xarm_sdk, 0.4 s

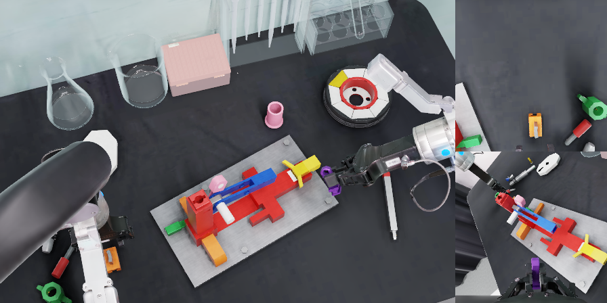R 454 -163 159, 8 85 -53, 71 -42 -57, 10. L 459 200 72, 2 -1 -100, -3 100 -1, 36. Camera 93 86 1089, 42 -10 -90, -23 -97 0
right.set_servo_cartesian([454.0, -163.3, 158.6, -132.7, -39.3, 25.2])
right.set_gripper_position(117)
left.set_servo_cartesian([459.5, 200.1, 71.5, -179.3, 1.0, -178.1])
left.set_gripper_position(442)

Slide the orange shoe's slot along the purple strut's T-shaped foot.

right.set_servo_cartesian([453.8, -163.4, 158.0, -132.6, -39.2, 25.1])
right.set_gripper_position(0)
left.set_servo_cartesian([456.1, 201.3, 52.2, -179.9, 0.5, -177.5])
left.set_gripper_position(446)
